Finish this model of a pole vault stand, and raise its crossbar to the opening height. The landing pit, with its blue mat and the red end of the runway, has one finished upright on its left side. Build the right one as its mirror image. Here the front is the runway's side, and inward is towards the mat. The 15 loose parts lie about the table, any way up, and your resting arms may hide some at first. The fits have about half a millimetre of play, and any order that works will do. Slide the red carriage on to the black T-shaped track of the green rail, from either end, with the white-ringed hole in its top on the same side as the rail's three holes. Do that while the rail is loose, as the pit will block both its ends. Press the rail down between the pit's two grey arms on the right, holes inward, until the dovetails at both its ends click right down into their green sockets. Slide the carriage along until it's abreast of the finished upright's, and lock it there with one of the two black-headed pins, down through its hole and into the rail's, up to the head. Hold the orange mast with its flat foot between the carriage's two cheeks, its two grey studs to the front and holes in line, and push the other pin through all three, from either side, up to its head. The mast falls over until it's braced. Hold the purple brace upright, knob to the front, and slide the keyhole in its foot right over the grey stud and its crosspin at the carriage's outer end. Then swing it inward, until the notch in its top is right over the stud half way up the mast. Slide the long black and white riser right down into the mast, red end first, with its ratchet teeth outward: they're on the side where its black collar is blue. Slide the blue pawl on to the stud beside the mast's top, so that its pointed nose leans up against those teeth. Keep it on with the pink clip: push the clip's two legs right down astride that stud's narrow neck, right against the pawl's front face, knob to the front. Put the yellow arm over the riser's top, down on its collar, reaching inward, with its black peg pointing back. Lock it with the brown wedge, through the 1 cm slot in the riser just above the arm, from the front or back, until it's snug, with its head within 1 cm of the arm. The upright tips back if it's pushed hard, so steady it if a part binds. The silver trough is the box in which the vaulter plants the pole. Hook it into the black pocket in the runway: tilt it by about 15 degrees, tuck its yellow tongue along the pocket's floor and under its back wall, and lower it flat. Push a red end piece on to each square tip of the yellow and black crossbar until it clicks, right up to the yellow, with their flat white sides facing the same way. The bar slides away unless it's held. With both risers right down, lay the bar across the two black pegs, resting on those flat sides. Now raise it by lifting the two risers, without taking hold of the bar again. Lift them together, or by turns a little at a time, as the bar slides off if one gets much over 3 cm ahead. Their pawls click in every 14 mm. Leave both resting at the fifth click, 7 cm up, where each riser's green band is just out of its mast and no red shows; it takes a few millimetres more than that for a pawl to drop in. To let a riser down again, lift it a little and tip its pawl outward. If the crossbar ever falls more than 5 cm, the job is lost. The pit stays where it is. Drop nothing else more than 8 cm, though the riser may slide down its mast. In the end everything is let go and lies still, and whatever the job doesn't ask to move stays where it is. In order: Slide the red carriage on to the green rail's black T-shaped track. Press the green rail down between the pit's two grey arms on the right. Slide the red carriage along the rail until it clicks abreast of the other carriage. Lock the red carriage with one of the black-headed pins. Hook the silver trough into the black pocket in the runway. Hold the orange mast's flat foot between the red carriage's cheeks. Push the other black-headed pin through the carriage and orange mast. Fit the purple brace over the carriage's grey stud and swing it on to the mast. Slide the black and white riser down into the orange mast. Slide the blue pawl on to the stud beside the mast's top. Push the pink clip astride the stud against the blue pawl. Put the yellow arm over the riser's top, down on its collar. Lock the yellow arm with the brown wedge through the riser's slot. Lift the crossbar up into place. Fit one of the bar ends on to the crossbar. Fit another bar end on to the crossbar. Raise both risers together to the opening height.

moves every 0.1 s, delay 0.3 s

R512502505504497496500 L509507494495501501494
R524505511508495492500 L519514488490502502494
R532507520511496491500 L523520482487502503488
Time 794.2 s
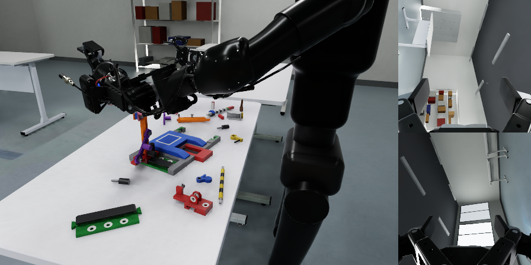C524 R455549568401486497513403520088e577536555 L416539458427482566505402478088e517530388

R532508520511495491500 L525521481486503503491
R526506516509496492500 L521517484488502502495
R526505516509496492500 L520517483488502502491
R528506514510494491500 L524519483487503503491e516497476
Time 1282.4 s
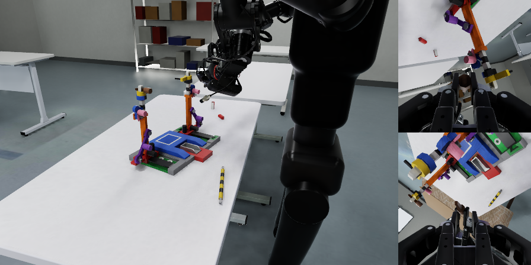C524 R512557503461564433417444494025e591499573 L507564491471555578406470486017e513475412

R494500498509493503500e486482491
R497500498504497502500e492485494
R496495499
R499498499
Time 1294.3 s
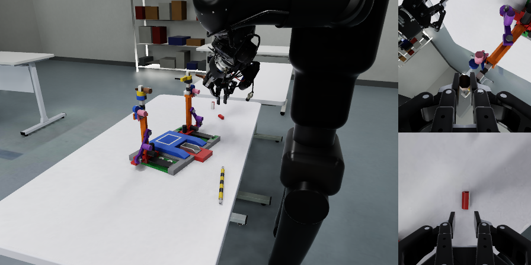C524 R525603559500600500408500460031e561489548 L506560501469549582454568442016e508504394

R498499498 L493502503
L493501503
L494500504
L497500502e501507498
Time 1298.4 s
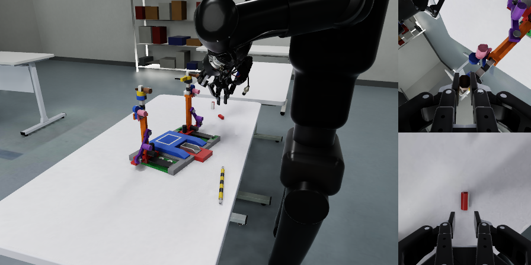C524 R525604560501600500408501460031e558489545 L500560506467549580461571441016e509512395

hold
L498500501
L496500502
L496500502
L497499502
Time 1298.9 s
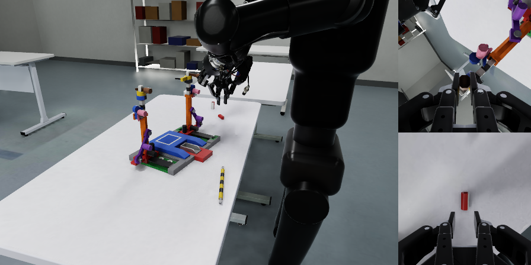C524 R525604560501600500408501460031e558489545 L500560506467549580462571441016e509513395

L497499503
L496499503
L496499503
L496499502e502507499
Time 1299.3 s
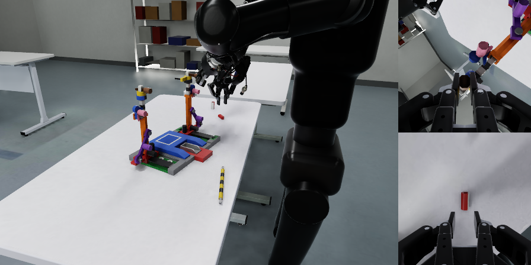C524 R525604560501600500408501460031e558489545 L498560507466549580462571441016e509513395

L498500502e502507498
hold
hold
hold
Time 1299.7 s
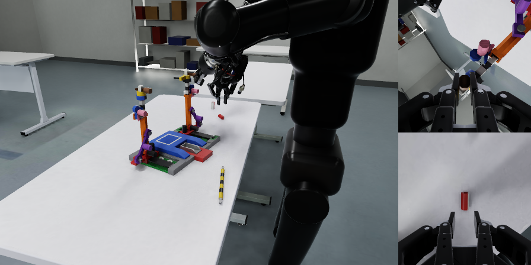C524 R525604560501600500408501460031e558489545 L497560508467549581461571441016e509514396

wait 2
L499500500500501500508
L498500501
L497499501
L498499501
L498499502
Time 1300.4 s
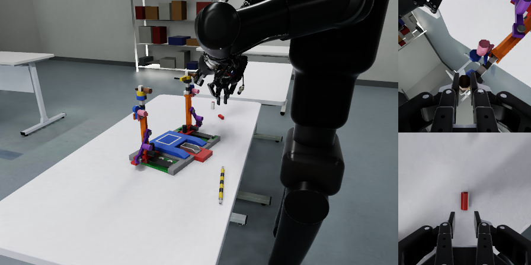C524 R525604560501600500408501460031e558489545 L496560508467549581461571441016e509515396

L498499503
L498500502
L498500502
L499500501
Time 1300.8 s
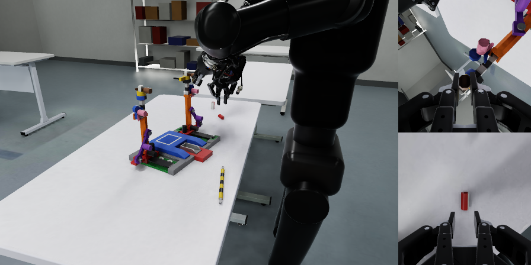C524 R525604560501600500408501460031e558489545 L495560508467549581461571441016e509515396

hold
hold
hold
hold
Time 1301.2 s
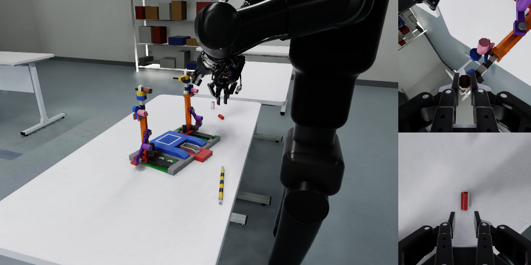C524 R525604560501600500408501460031e558489545 L495560509467549581461571441016e509515396

L501499500499500499500
L501498500498500497500
L502498500498500497500
L501498500498499498500
L502498500499500498500
L503497501499500498500e501505499
L501498500e501506499
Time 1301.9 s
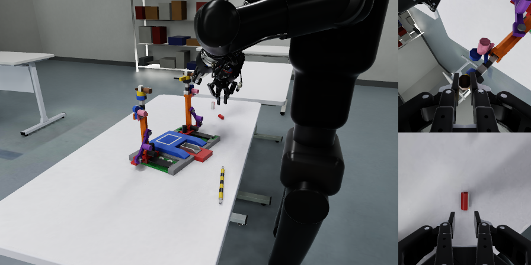C524 R525604560501600500408501460031e558489545 L495560509468553579464571439016e509514397

L502499501
L502500500
L502500500
hold
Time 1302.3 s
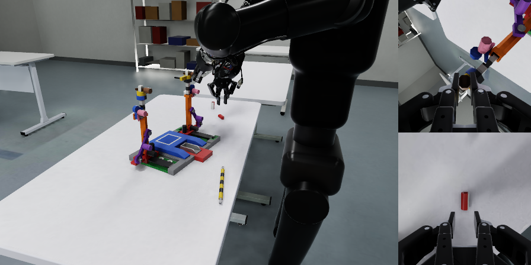C524 R525604560501600500408501460031e558489545 L495559509469554578466571438016e509515397

hold
hold
L499499501
L498499501
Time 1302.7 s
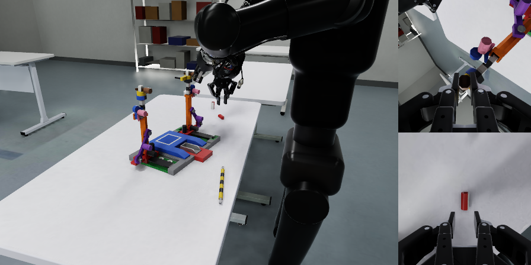C524 R525604560501600500408501460031e558489545 L496559509469554578466571438016e509515397

L497500502
L497500502
L498500502
L498500502
L498500502
Le501505499
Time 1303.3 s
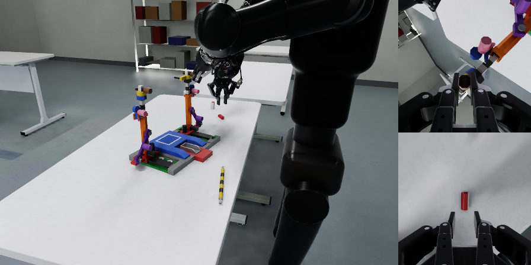C524 R525604560501600500408501460031e558489545 L495559509469554578466570438016e509515397

Le501505499
hold
hold
L499501500
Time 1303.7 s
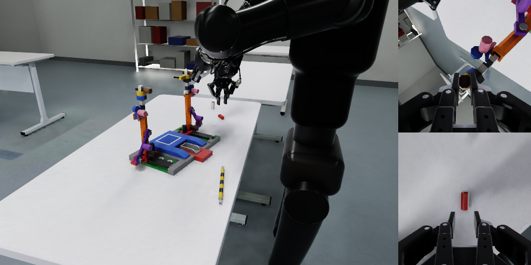C524 R525604560501600500408501460031e558489545 L495559510469554579465571438016e509516398

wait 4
L499500501
L498500501
hold
hold
hold
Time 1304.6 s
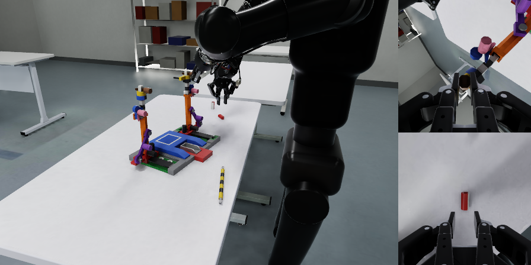C524 R525604560501600500408501460031e558489545 L494559510469554578466570438016e509516398

hold
hold
L499499501
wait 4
L501499500
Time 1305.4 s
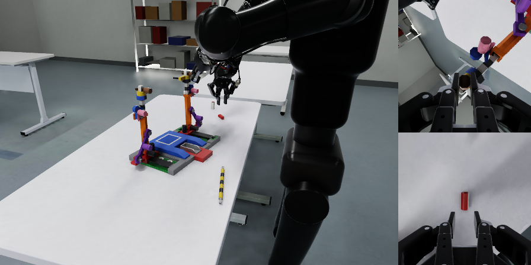C524 R525604560501600500408501460031e558489545 L494559510469554578466571438016e509516398

L502500499
L504500498
L505501497
L503502497
L502503498
L501503498
L502503498
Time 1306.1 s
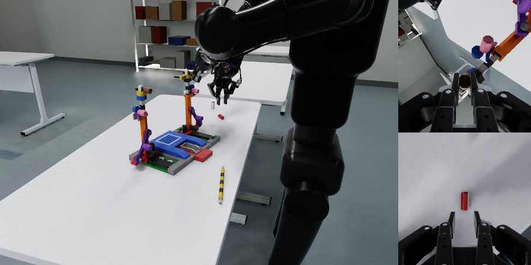C524 R525604560501600500408501460031e558489545 L495559510469553579466571439016e509516398

L502503498
L501502498
L500501499
hold
L501501500500501499520
L501501500500501499520
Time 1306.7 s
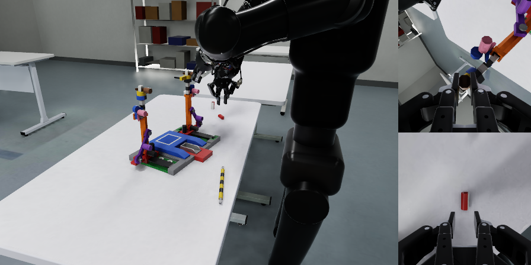C524 R525604560501600500408501460031e558489545 L495559509469554579466571438016e509516397

L499500500500500500512
hold
hold
hold
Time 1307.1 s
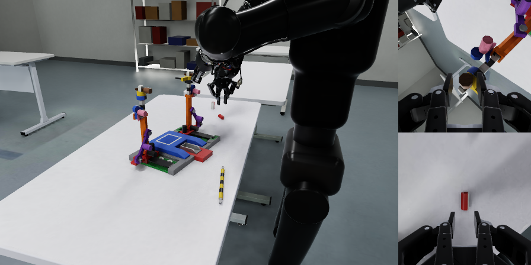C524 R525604560501600500408501460031e558489545 L495559509470554579466571438035e509516397

hold
hold
hold
hold
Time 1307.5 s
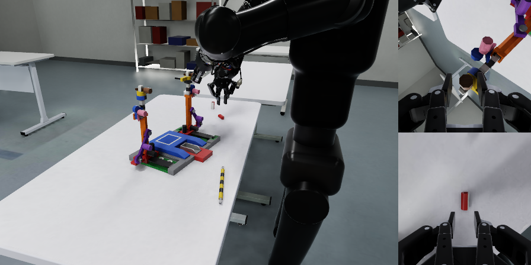C524 R525604560501600500408501460031e558489545 L495559509470554579466571438035e509516395

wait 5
L504493490
L508486480
L508492471497504502500
L508501466494508503500
L503503477495504502500
L502509480494506502500
L506517474491512504500
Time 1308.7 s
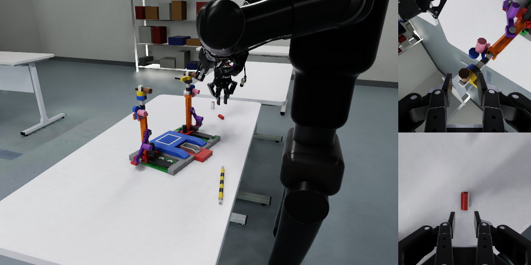C524 R525604560501600500408501460031e558489545 L500557499475557578460567438035e510512389

L500512481494507503500
L501512481493507502495
L505517475491512504495
L503520470489513505495
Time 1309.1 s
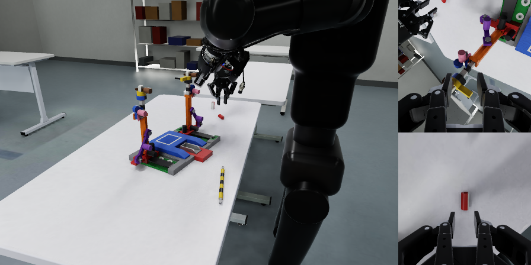C524 R525604560501600500408501460031e558489545 L501561491481563575450560437035e512508381

L504521470489513504500
L503520471490513504500
L503521470489513504500
L504521471489513505500
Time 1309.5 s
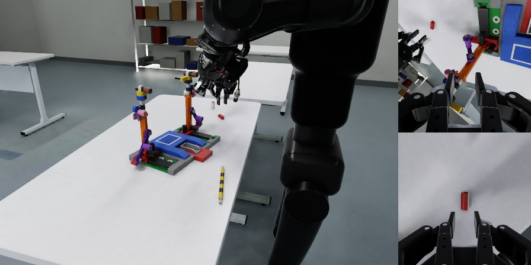C524 R525604560501600500408501460031e558489545 L505569481492573568435548441029e514505377

L505520471489513505500
L505520471489513504500
L504521471490513504500e499485502
L505521471490513504500e498483505
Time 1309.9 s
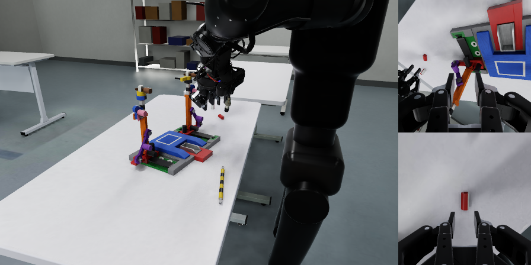C524 R525604560501600500408501460031e558489545 L507578469500583556420533450029e515502375

L504519471489514505500
L505519471489514504500
L506521472489513504500
L506521472489513504500e495489512
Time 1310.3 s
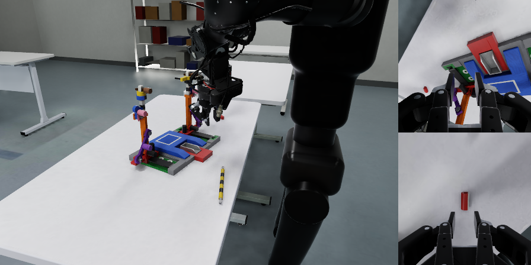C524 R525604560501600500408501460031e558489545 L510587456504591542409521463029e514498376

L509520473489514504500e494487515
L506519473489515505500
L508520473490515503500
L506512484494508501500
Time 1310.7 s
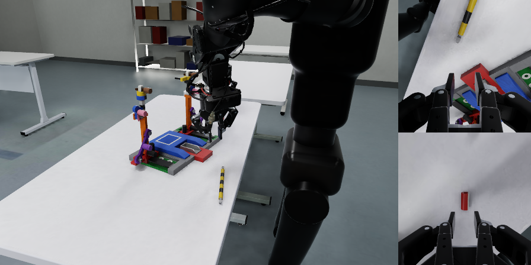C524 R525604560501600500408501460031e558489545 L512596444505597525403510479029e513496379

L505510486495506501500e495491516
L504512483494509503500e494489520
L503511484493509503500
L503507491496506502500
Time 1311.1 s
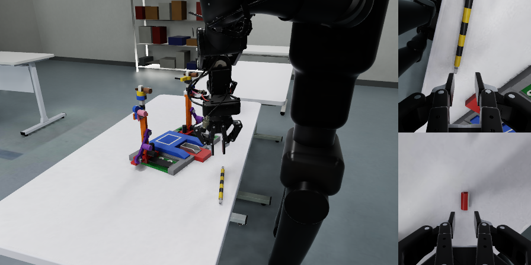C524 R525604560501600500408501460031e558489545 L514603436504599514400505493029e511495383

L503506492497505501500
L504507491497504501500e497492518
L504506492497503501500e496490522
L500503494497504501500
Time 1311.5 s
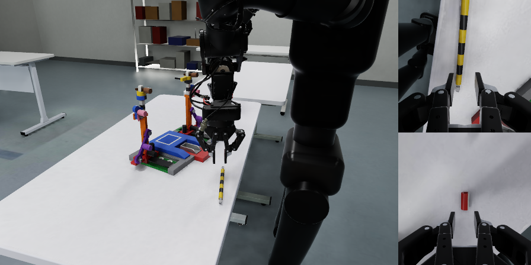C524 R525604560501600500408501460031e558489545 L515606431502600506400501503029e510492389

L502504495498504501500
L502505495498503501500
L503505494498503500500e498495516
L502503495498503500500e499493518
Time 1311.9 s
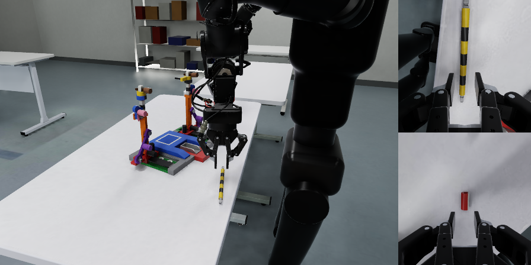C524 R525604560501600500408501460031e558489545 L516608428500600502400500508029e509490395

L498500498
hold
hold
hold
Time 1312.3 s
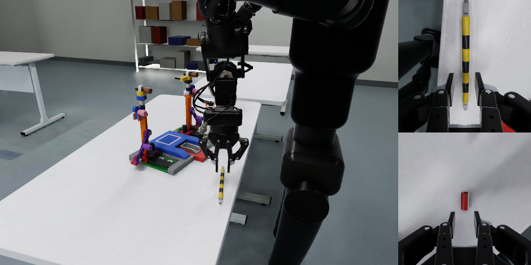C524 R525604560501600500408501460031e558489545 L517610426500600500401500512029e508490399

hold
L500504500
L500507500
L501507500500500501500
L500507500
L502507500e499502509
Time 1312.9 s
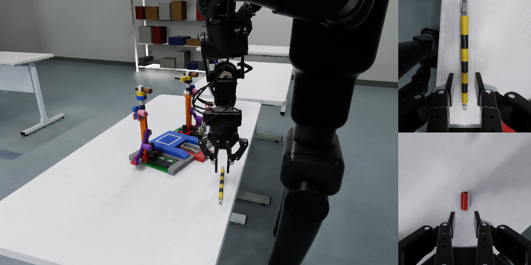C524 R525604560501600500408501460031e558489545 L516611426500600500401500511029e508490400

L500507500e499501510
L499506499500500500500
L500507500
L501507500
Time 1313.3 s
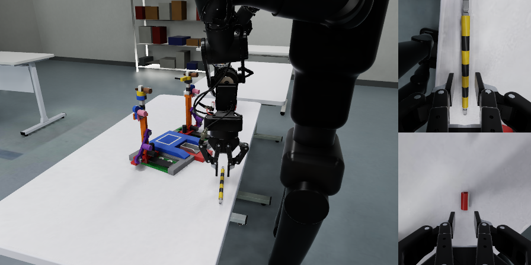C524 R525604560501600500408501460031e558489545 L517614426500600500401500511029e507492401

L500507500
L500507500
L500508500
L500508500
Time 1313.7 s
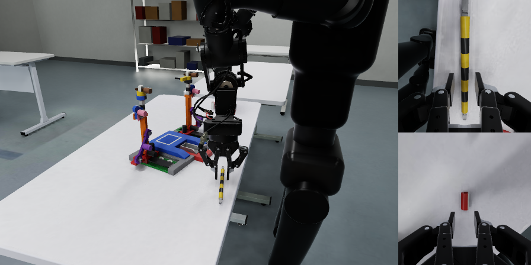C524 R525604560501600500408501460031e558489545 L516616426500600500401500511029e507494403

L501508500
L501508500
L500505500
hold
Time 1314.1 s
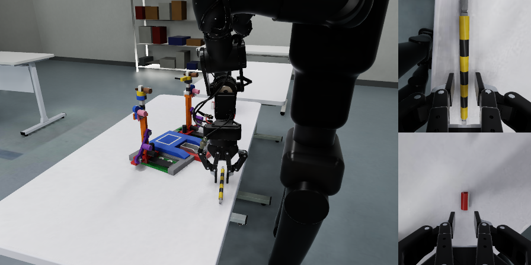C524 R525604560501600500408501460031e558489545 L516619426500600500401500511029e507497403

hold
hold
L501500500501500500471
L501500500501500501471
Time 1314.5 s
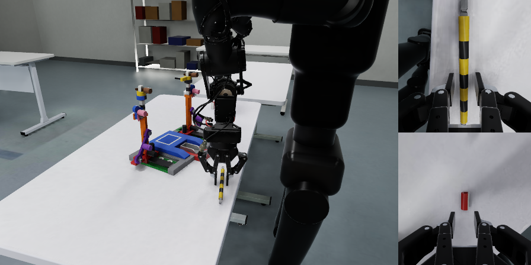C524 R525604560501600500408501460031e558489545 L516620426500600500401499511029e507498404

L501500499500499500485
L501500499500499500490
L500500499500500500490
L500500500500500500490
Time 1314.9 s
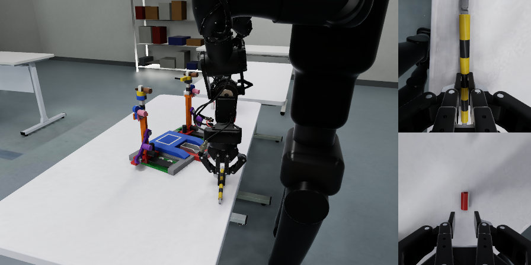C524 R525604560501600500408501460031e558489545 L516620426499600501401499511011e507498403

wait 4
R500494509501493499500 L500487500
R501488518503485499500 L500473500
R499489522504486505500 L502468510505502499490
R498493519504488508500 L504469519510504498490
R502496513503492506500 L503478516509503498490
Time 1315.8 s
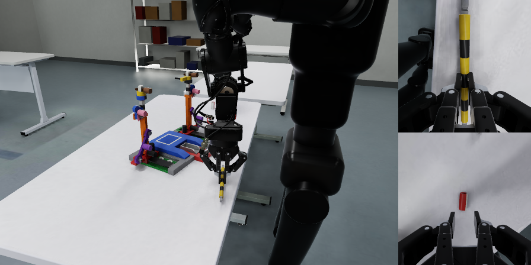C524 R525602563502600503414503450031e559488545 L517615426499600501401499511011e507494402

R501498513503493508505 L504480518511503498490
R500499516504491511505 L507478525514504497490
R502499512503494508500 L505483518511503498490
R502500511504495508500 L504482520511503498490
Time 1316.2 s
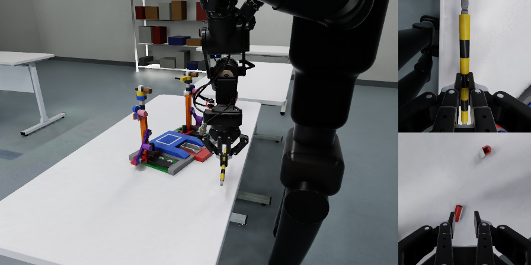C524 R524600570489599508423496437033e561484547 L519605433503599515401501516011e509486396

R501501514505494512500 L507478524514504497490
R504502510503496509500 L505482520511504498490
R505504509504497508500 L505483519511504498490
R502505512507495512500 L507478525515505497490
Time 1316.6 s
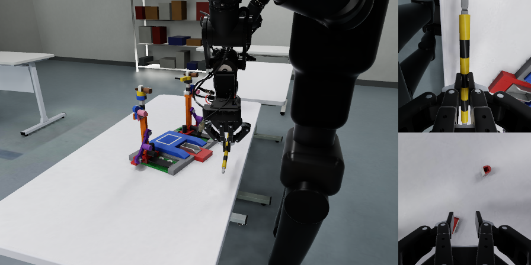C524 R523600575472595512432489428035e564483550 L521597442508594533402501522011e512482391

R505506509505497508500 L505483518511503498490
R506508508504498507500 L505483518510503498490
R502508510507495511500 L508478525514505497490
R507509508505497508500 L505483519511504498490
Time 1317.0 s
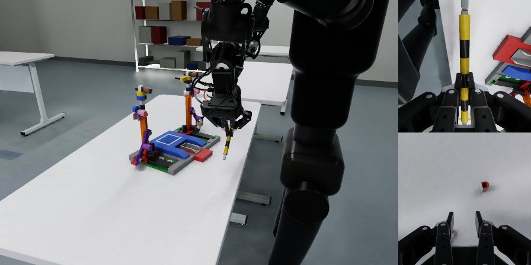C524 R524601579458589518437486423035e566485554 L523590450513587547404500527011e513481386

R508510508506498507500 L504484518511503498490
R503509511509496510500 L507479525514504497490
R506510505505497507500 L505484518510503498490
R506511507506497507500 L505484518510504498490e500508494
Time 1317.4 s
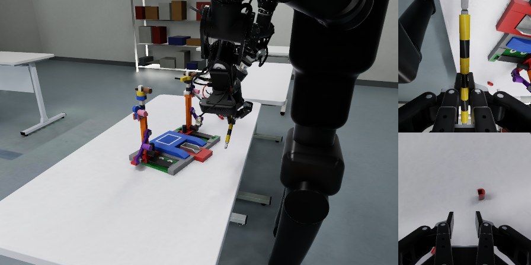C524 R523602584444579524445485418035e568491557 L526582459520577561405499532011e514482384

R502510510510495510500 L507478524514505497490e498511495
R506512507507497506500 L505484518511503497490
R505511508507497506500 L505485518511504498490
R502506506506498505500e566522541 L505489513508503499490
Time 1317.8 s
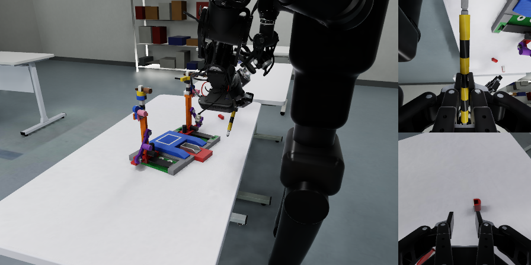C524 R522605587431567529452488413035e571500561 L529574469526564572407496538011e514484382

R508503525512500509500e577535537 L506487515509503498490
R511501531513501509500e561533524 L505487514508503498490
R516508532514500508500e554539512 L506484518510504497490
R519518526513498506500 L508478524514505497490
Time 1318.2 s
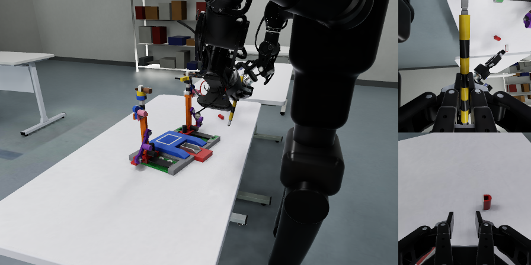C524 R520609583425561525460488409035e583510568 L531568475531553579409493540011e513487383

R518521513508499502500 L507484519511504498490
R515516504 L508485519511504497490
R505506499 L509479523514505497490
L507484518510504498490
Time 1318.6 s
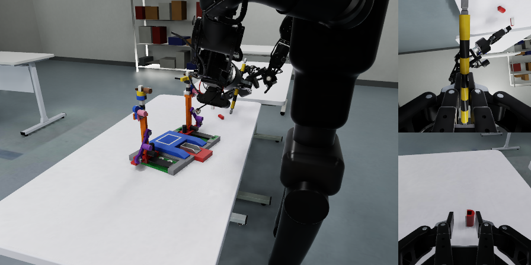C524 R522611593418546532464501407035e599522572 L533561482537539585411489544011e511491386

Re512505500 L507486517509504498490
Re515506500 L507483519511505497490
R508504504 L507484518510504497490
R503501502 L505491511506502499490
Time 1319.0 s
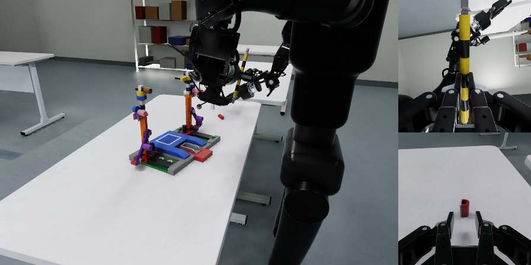C524 R522611592417546532464500407035e601525572 L535553490543523588413485546011e509495390

L505492509506502499490e499514502
Re513505499 L503491509506502499490e500515501
Re515507499 L503493508505502498490
R506504501 L503495507504502499490
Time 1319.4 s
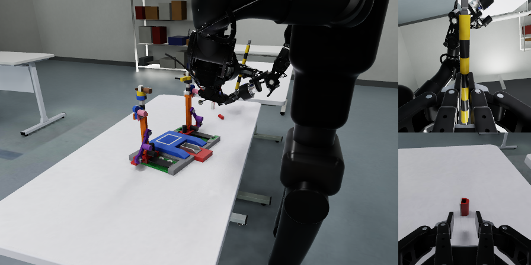C524 R524612592418547533463500407035e604526572 L537548496547512588414481548011e508500393

L504495506504502499490
R498498500 L503494506503502499490
R498498500 L503495506503501499490
Re512506498 L503494506504501500490e501511500
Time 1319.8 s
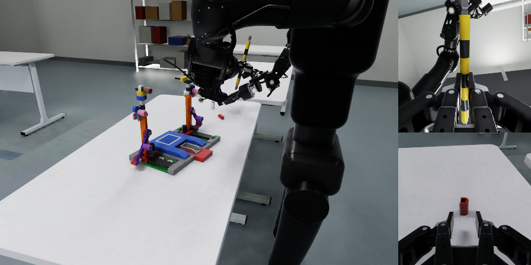C524 R524613593418547533463501407035e607527571 L538546499549505587415480549011e508504395

Re513507498 L502496504e501511497
R505504500 L501499501
hold
R497498501
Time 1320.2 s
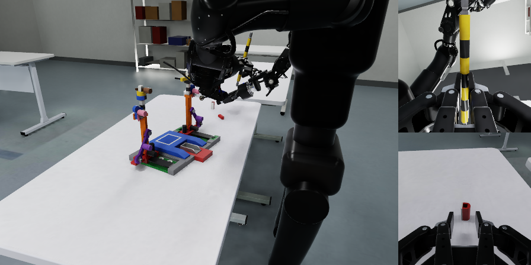C524 R524612592418547533463501407035e609528571 L538544501550502587416478549011e508506395

R498498501
hold
hold
hold
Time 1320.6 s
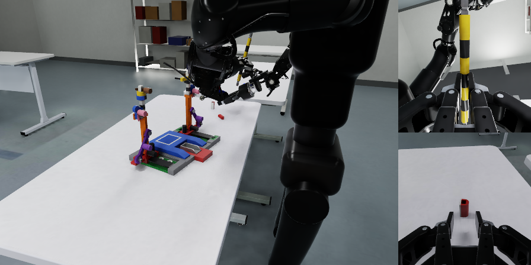C524 R524612593418547533463501407035e610529571 L539544501550501587416478549011e508507395

hold
hold
R497501501500499500500
R495503502
